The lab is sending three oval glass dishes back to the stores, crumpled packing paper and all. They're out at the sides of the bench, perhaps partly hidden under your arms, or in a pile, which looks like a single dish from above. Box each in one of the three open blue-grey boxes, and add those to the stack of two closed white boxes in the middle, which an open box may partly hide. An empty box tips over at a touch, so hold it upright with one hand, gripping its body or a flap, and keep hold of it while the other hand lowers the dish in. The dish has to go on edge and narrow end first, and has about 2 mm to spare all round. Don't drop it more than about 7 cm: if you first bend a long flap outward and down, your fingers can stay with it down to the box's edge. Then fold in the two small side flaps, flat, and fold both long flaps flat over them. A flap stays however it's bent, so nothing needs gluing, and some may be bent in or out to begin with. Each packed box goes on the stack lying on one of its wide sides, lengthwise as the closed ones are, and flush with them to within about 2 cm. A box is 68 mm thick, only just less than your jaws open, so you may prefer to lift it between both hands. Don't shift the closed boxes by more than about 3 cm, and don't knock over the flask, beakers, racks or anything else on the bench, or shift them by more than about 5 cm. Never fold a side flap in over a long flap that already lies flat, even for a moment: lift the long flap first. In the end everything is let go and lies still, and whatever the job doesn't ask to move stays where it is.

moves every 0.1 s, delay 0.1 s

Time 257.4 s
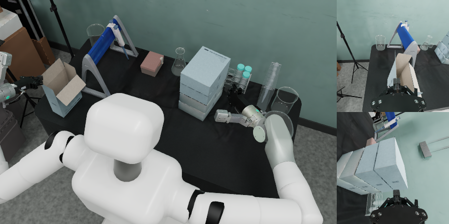C557 R564753445456517588517405527000e596722310 L376750454551542575585486450001e368744334

L521500488499502498500
L527500484499503497500
L533500482498505497500
L521501488498503498500e503498489
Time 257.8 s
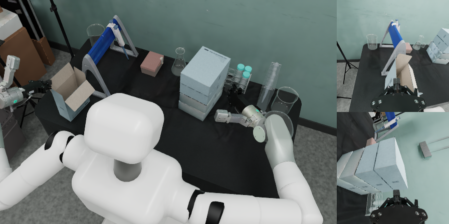C557 R564753445456517588517405527000e596722310 L386750449556541572583481447001e370746330

L522501489498503498500
L529503487498504498500
L535502486498505497500
L521501491498503498500
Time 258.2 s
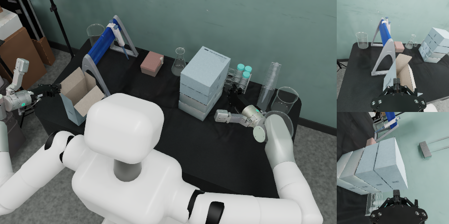C557 R564753445456517588517405527000e597722309 L397750444561541568579477443001e372746327

R494494498496503502500 L522500493498503498500
R487488495492505504500 L530500493497504497500
R481481494492504504500 L538500491497506496500
R489485497496502502500 L523500495499504497500
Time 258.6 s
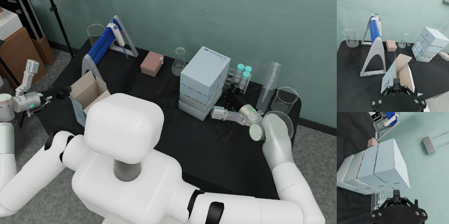C557 R559749443460524589523409535000e597720307 L409750441567541562574471439001e373748327

R489486496496502502500 L523500497498503497500e497497501
R488486495492505504500 L530501498497504497500e496497505
R483480494491505505500 L538502496496507497500
R489486497496502502500 L524501497498504498500
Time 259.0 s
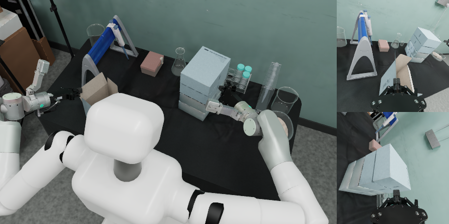C557 R554745441464532588530415543000e598718306 L420751440572540557569465437001e372748329

R489486497496502502500 L524499499498504498500
R487486495492504504500 L531500501496505496500e493498514
R482480495492504504500 L539499501496507495500e490496518
R488485498496502502500 L524502500498505498500
